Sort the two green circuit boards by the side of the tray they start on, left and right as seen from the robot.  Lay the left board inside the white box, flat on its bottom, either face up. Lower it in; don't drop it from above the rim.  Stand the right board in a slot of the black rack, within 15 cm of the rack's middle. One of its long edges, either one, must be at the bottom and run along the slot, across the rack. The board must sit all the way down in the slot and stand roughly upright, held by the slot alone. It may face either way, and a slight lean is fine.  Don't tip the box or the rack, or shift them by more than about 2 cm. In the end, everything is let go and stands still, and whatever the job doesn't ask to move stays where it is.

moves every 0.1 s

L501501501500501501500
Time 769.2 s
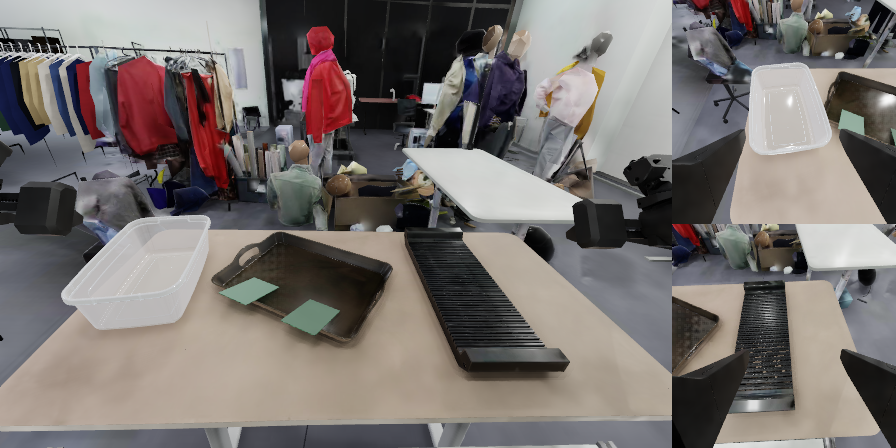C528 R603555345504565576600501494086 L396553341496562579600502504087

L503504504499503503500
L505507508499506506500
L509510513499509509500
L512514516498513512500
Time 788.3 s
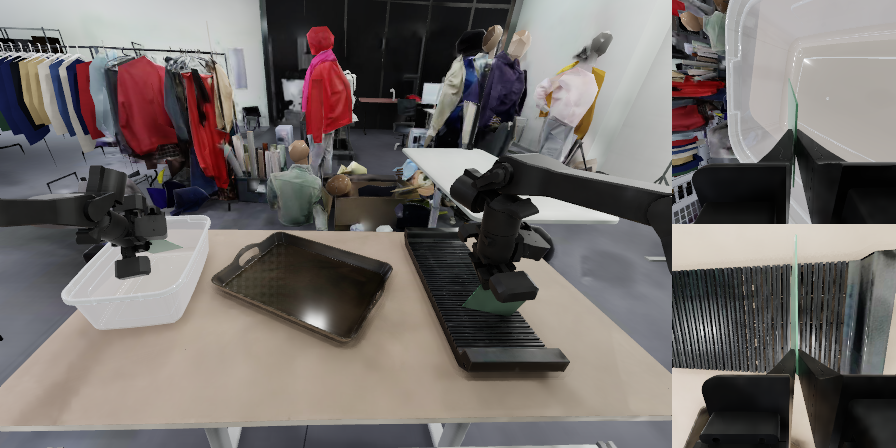C528 R579597358517598510499511401001 L386600401489570571524571434000

R500500500
R500500500
hold
hold
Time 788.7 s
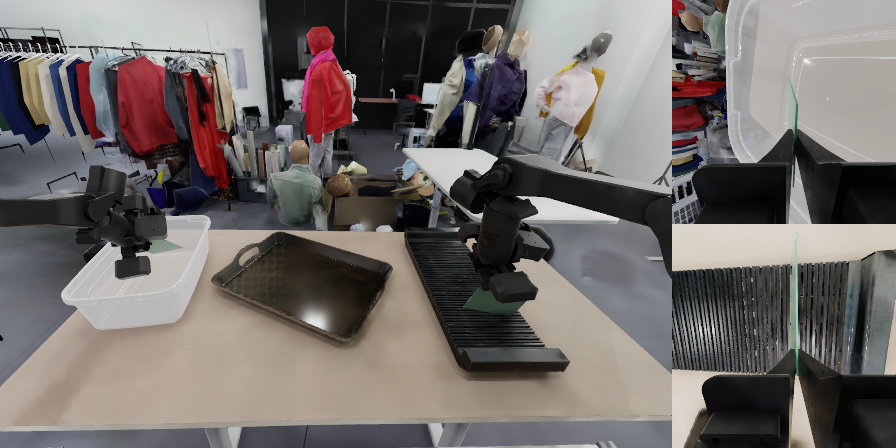C528 R580597358517598510499510401001 L386600401489570571524571434000

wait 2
R499501501
R497503502499499501500
R497503502498498501500
R498503501
R497502501498500500500
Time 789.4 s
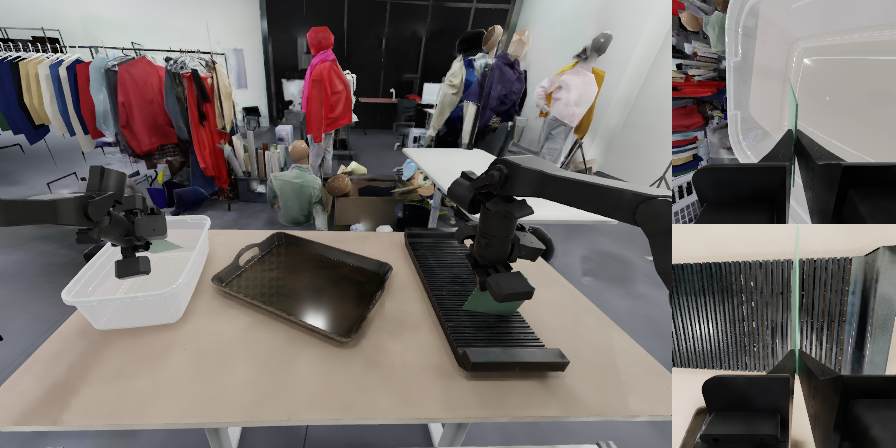C528 R579598359516598508500508400001 L386600401489570571524571434000

R497503502498500500500
R497503502497500500500
R497503501
R497503501498500500500
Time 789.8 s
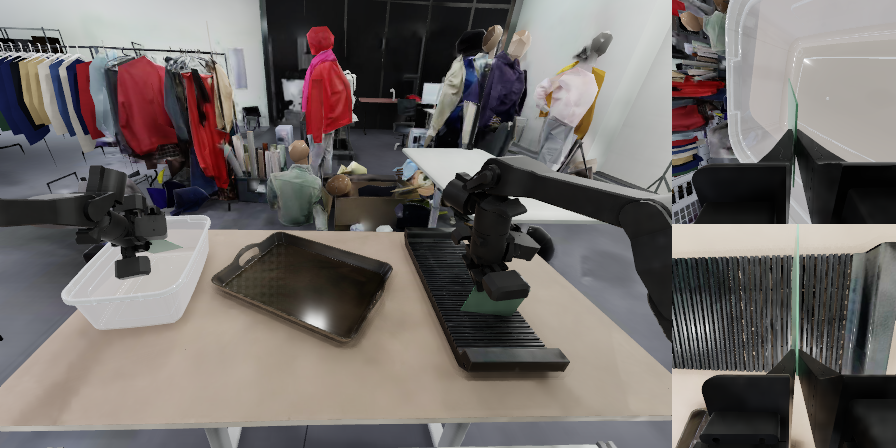C528 R578599359516599505500505400001 L386600401489570571524571434000

R497503502498500500500
R497503502497500500500
R497503501
R497504501
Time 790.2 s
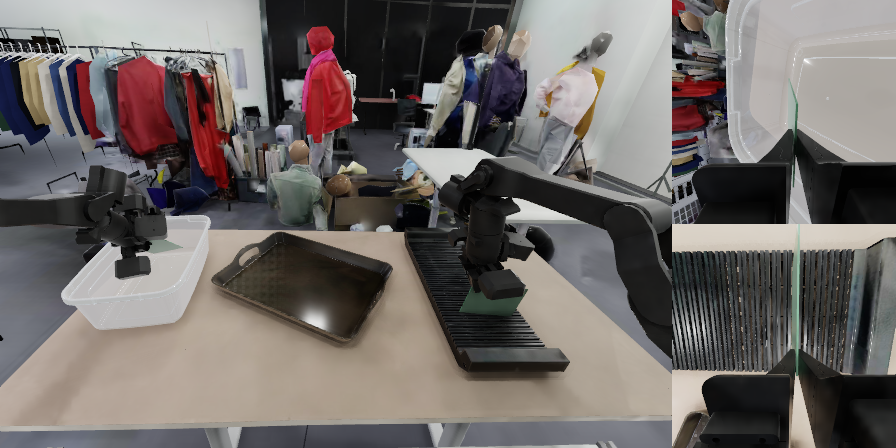C528 R577600360517599502500502400001 L386600401489570571524571434000

R497503500499500500500
R496504500
R497503501
R497503501499500500500
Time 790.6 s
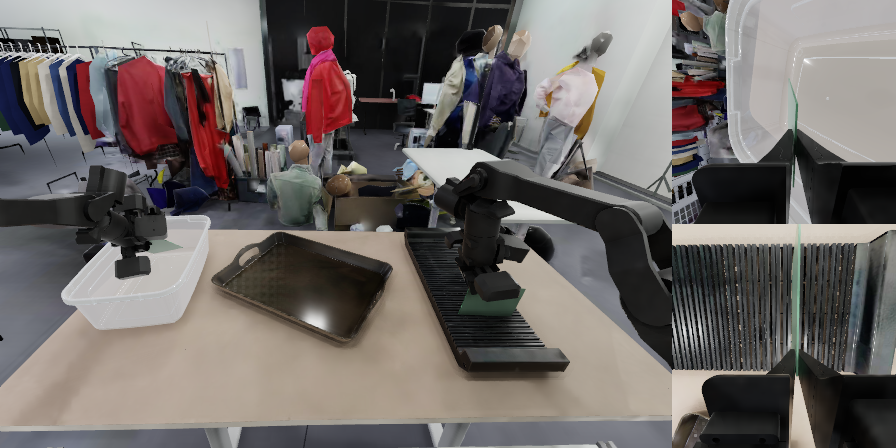C528 R576602360517599501500501400001 L386600401489570571524571434000

R497504500
R497504500
R497504500
R499503500
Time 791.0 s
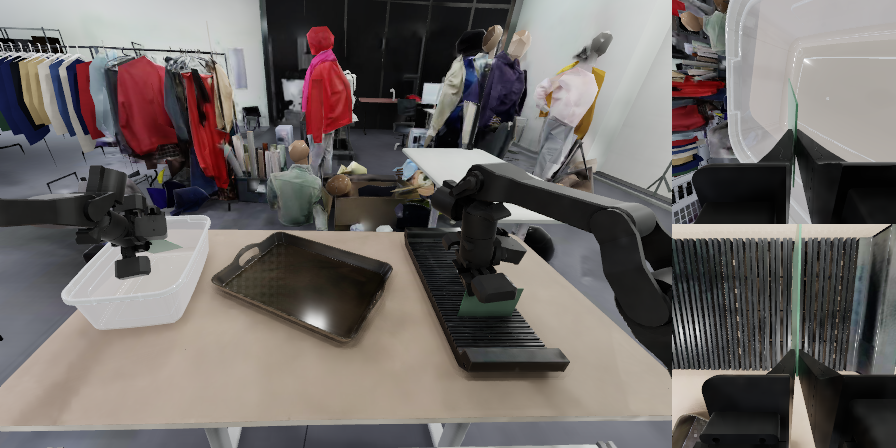C528 R575603360517599500500500400001 L386600401489570571524571434000

R499504500
R500505500
R500505500
R500506500
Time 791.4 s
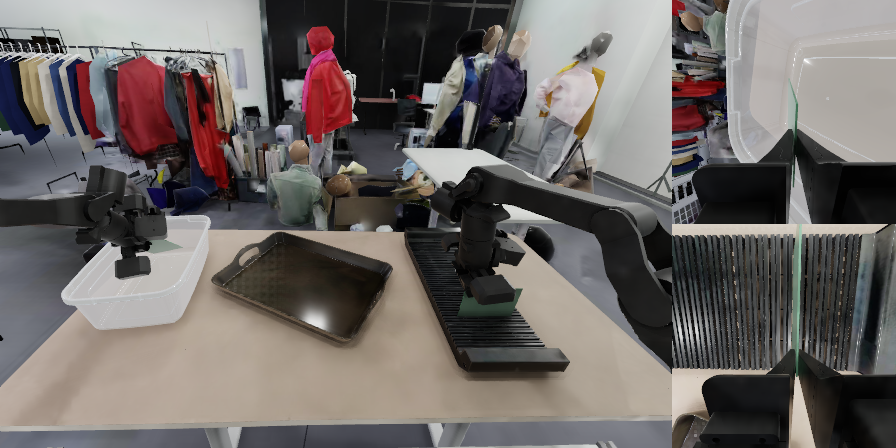C528 R574603360517599501500501400001 L386600401489570571524571434000

R500500500
R500500500500500500500
hold
hold
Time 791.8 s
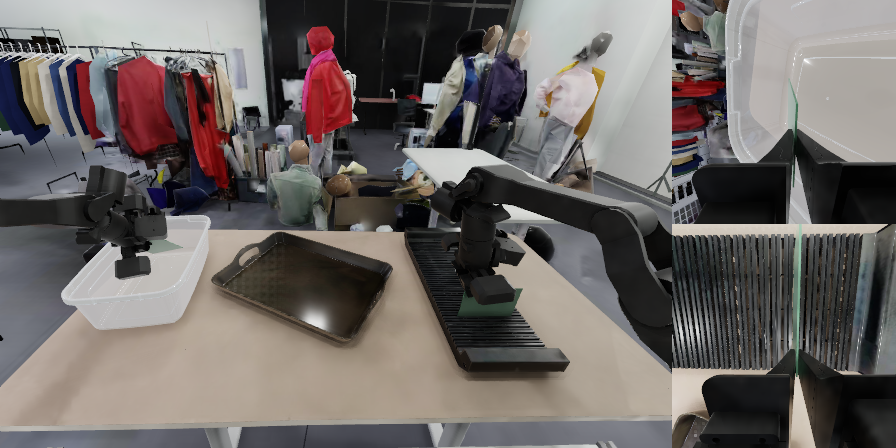C528 R574603360517599501500501400001 L386600401489570571524571434000

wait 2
L500502501
L501505501
L500507501
L500507501
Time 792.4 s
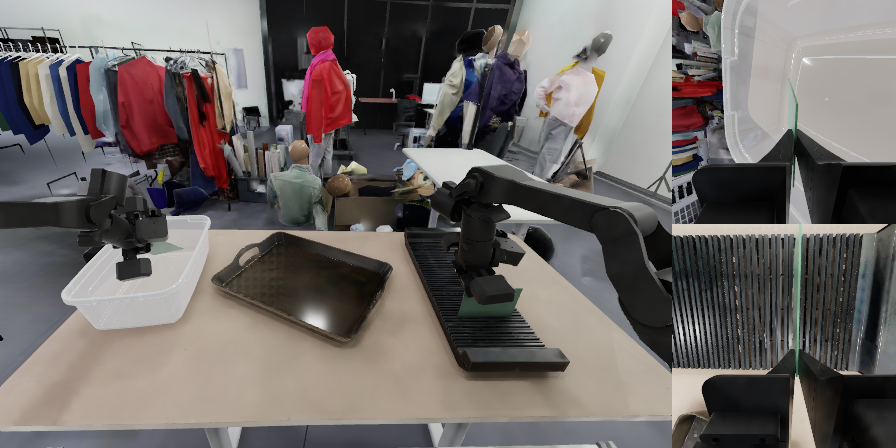C528 R574603360517599501500501400001 L386602402489570571524571434000

L500506500500501500514
R500502500 L500505499500501500513
L500504499500500500525
L500504500500500500510
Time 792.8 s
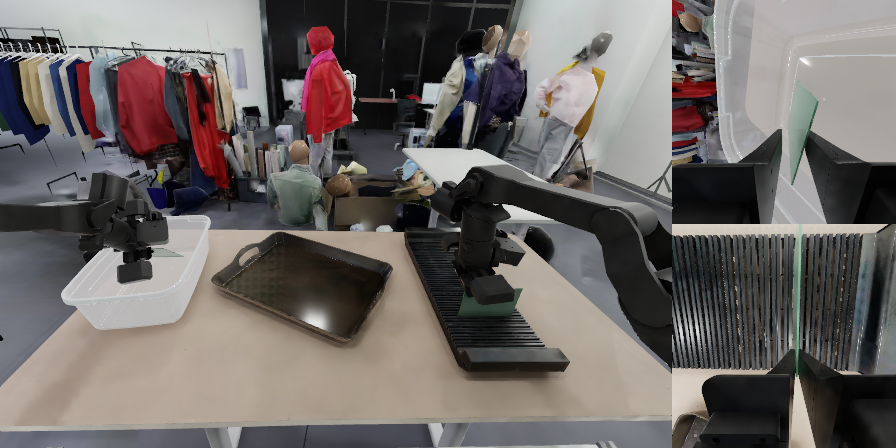C528 R574603360517599501500501400001 L386604402490570571523571434025

L501504500500500500521
L500505500500500500510
L500505500500500500521
L500505499499500500512
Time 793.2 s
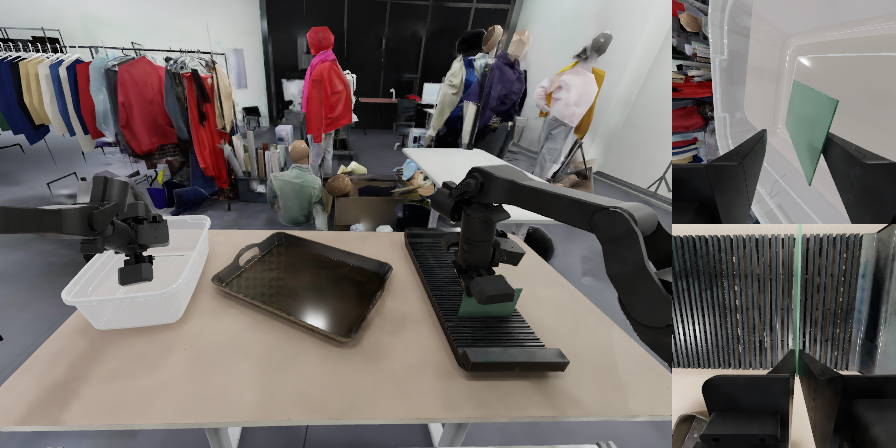C528 R574603360517599501500501400001 L386605402490570571523571434053

R500501500500500500514 L501507497499500500532
R500501500500500500513 L502509495500500500521
R500501500500500500529 L503509491500500500514
R501500499500500500513 L503505489
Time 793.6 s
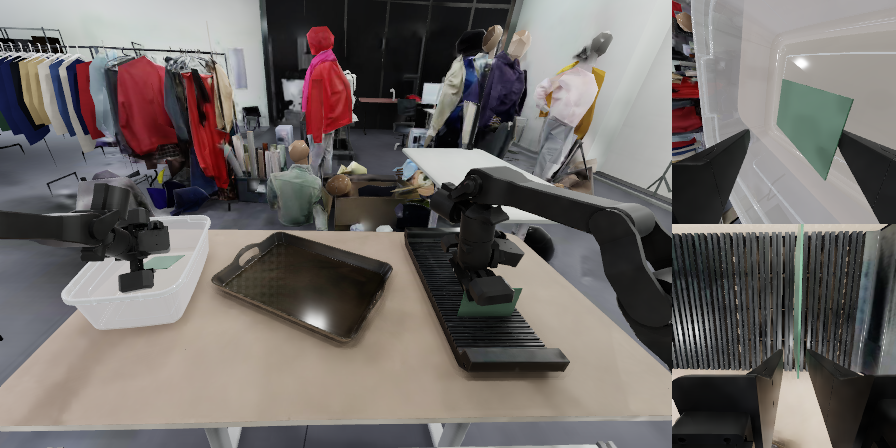C528 R574604360517599501500501400028 L387608399490570571523571433079

R500499500500500500522 L504504488
R500499500500500500510 L504504488
R494487500504499501507 L503485493
R489476500507497503500 L501465497
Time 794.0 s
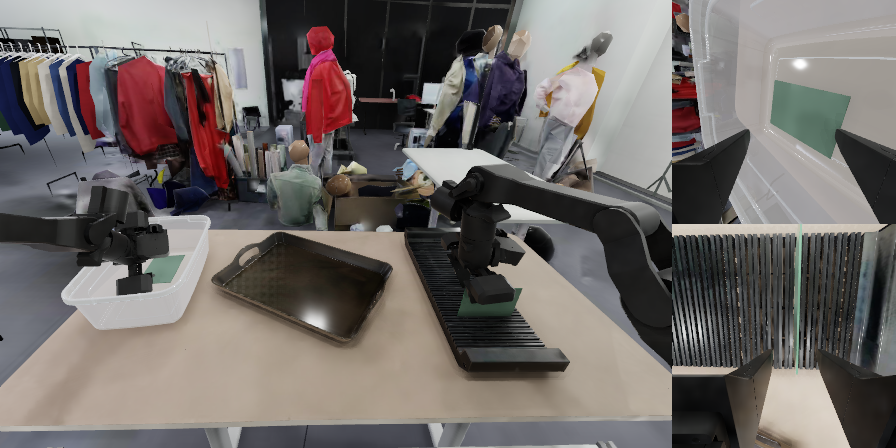C528 R573601360516599504501504400041 L389605395490570571523571433079

R483463500510496504500 L500447498
R481458500512495505500 L500442498
R482461500511496505500 L500447498
R485466500509496504500 L500452498
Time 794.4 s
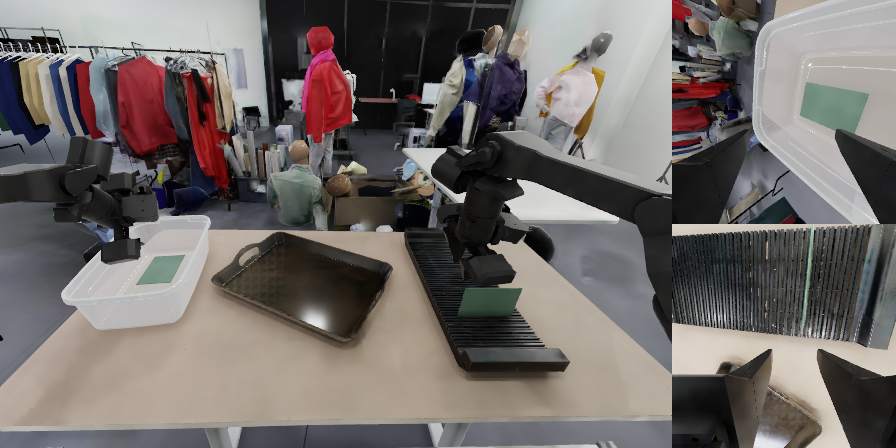C528 R566587361509598520506519402041 L389583395490569571523571434079

R492481500505498502500 L500474499
R497493500 L500492499
L500502500
hold
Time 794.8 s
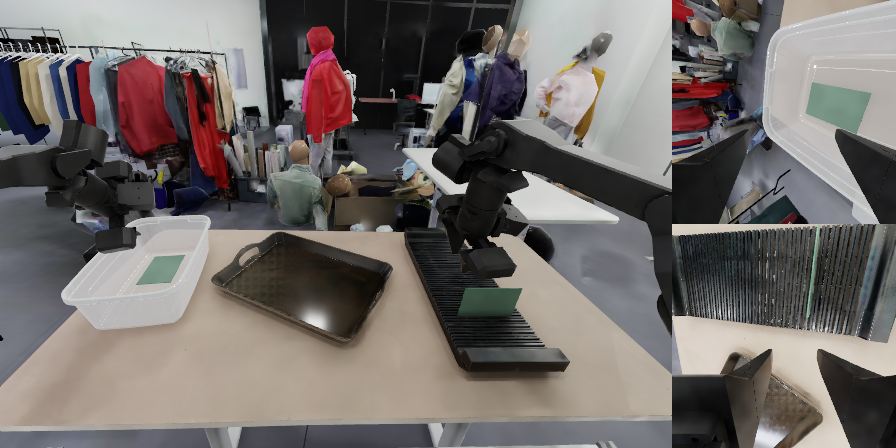C528 R564583361507597523507522403041 L389579395490570571523571434079

hold
hold
hold
hold
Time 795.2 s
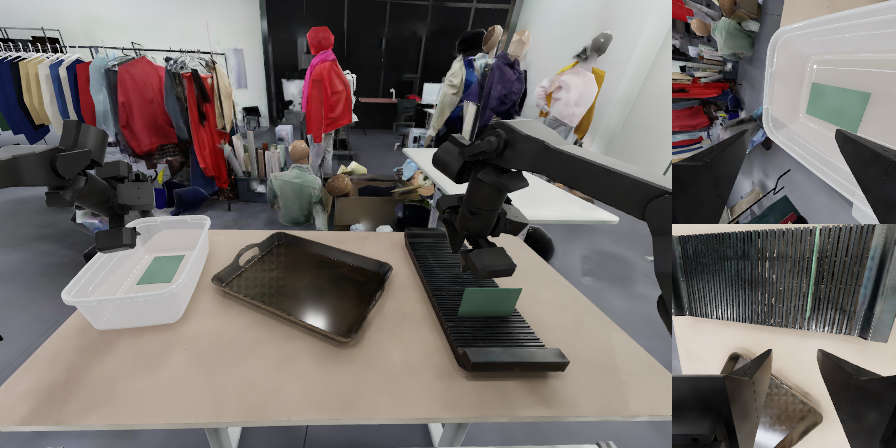C528 R564583361507597523507522403041 L389579395490570571523571434079

hold
hold
hold
hold
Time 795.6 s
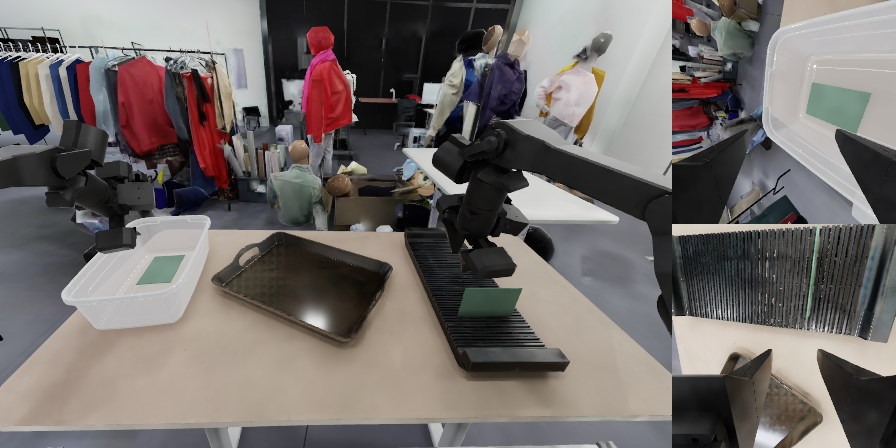C528 R564583361507597523507522403041 L389579395490570571523571434079

hold
hold
hold
hold
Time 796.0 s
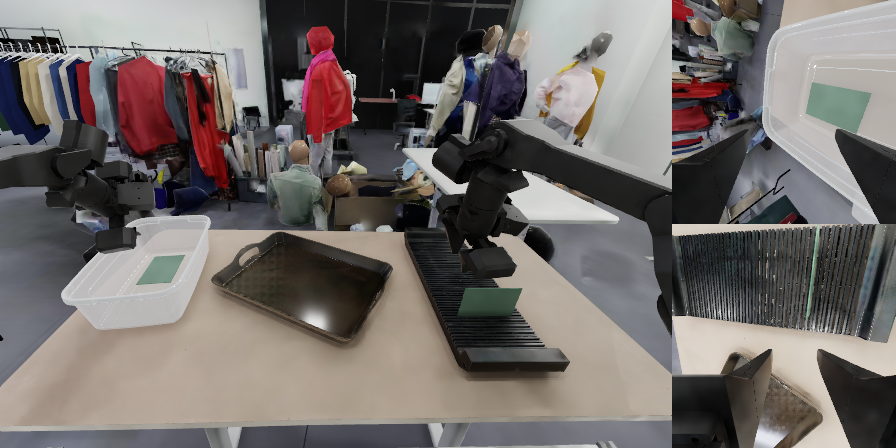C528 R564583361507597523507522403041 L389579395490570571523571434079

done
